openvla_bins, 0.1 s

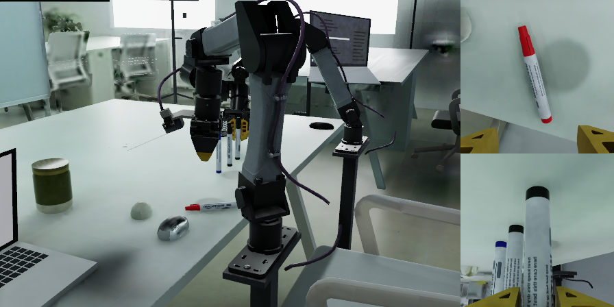R 24 -51 1513, -4 89 -46, 100 3 -3, 15. L -57 -1 1110, -7 94 33, 3 -33 94, 40. Camera 468, 0 -96 -29

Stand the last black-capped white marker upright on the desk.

128 128 128 128 128 128 0 128 128 128 128 128 128 108
